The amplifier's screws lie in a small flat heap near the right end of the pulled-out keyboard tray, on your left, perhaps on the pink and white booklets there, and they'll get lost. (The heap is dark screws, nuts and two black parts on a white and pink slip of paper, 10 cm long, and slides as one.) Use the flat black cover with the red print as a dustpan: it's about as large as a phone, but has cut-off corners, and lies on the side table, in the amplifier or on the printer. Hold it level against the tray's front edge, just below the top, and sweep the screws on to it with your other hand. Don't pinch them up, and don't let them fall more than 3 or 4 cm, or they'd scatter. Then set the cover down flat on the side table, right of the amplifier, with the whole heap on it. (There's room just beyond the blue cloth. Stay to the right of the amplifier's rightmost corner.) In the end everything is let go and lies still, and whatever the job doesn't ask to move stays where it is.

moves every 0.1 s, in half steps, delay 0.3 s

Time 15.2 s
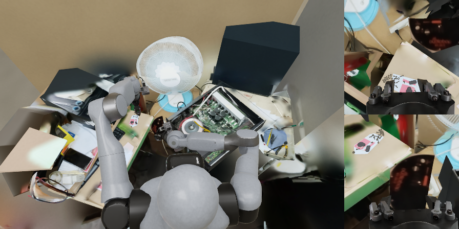C559 R479815404468578554587502549070e591735350 L443792428498600507521507402048e440662350

R499506498 L470536500492536511500
L477526499495526507500e487532505
L480520502497520506500e478526501
L496510500498508501500
L505504502
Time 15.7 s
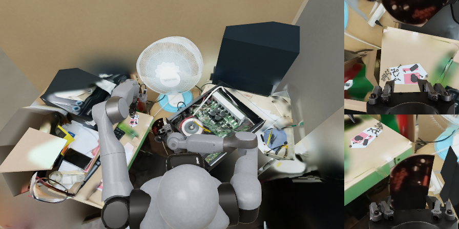C559 R479820404468578554587502549070e590738348 L435801428490599503483501401048e439671353

hold
hold
R489500501 L485512506
R483500502500498500490 L472522511502500504500
R487500500 L474520507
R496500505 L481518506
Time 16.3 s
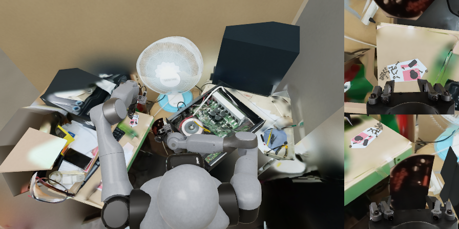C559 R479820404468578554587502549070e590738348 L433803429488599503477500403048e436675353

R496498505 L481518508e482528501
R496498505 L480518504499500503500e479530500
R496498502 L490514503
R499498503 L497512504
R497498504 L496512502
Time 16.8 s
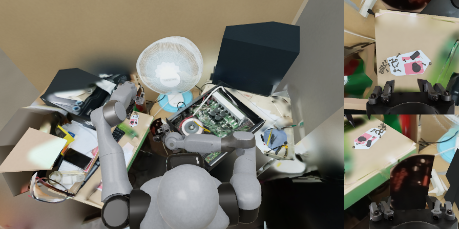C559 R476820404468578553587502550070e588739349 L427808431486599503477500403048e435680354

R497498504 L498512501
R496498502 L498512501
L499512503e487516498
R498498501 L501510502e485516497
L503506501
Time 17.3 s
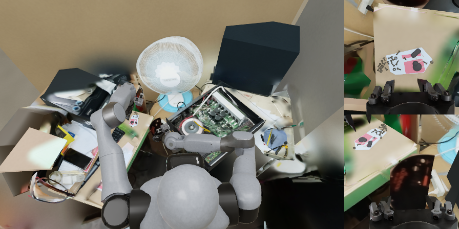C559 R475820404468578553587502550070e587739349 L426811431486599503477500403048e434684354

hold
hold
hold
hold
L499506498
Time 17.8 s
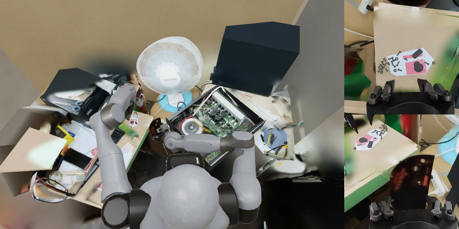C559 R475820404468578553587502550070e587739349 L426813432486599503477500403048e432687354

L499508498
L500510500
L501510502
L501510502
L503510501
L504510503
L504512500e489516497
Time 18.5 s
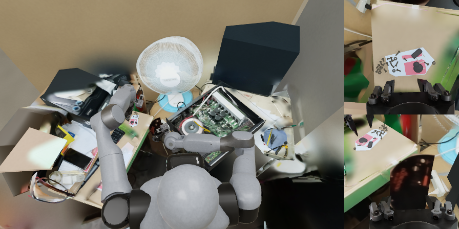C559 R475820404468578553587502550070e587739349 L425815431486599503477500403048e432688354

L500500500
L500500500500500500500
hold
hold
L513500495
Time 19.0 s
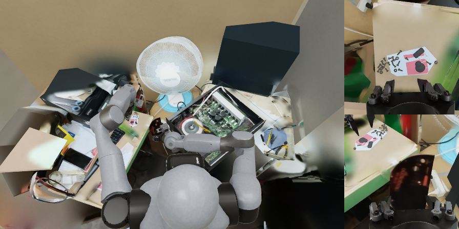C559 R475820404468578553587502550070e587739349 L425815432485599504477500403048e431690353

L524500489500496500500
L539502483500494500500
L551502481499494498500
L563502477499494498500
L566500475499492498500
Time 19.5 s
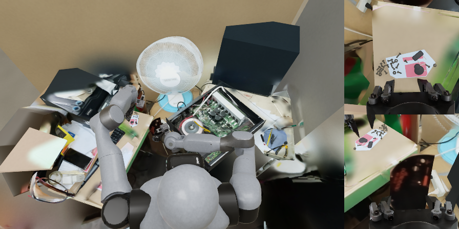C559 R475820404468578553587502550070e587739349 L427815431484599504479500402048e431689354

L570502473499492498500
L568502474499492498500e503498501
L567502473499494498500e500502500
L567502473499492498500
L564502474499492498500
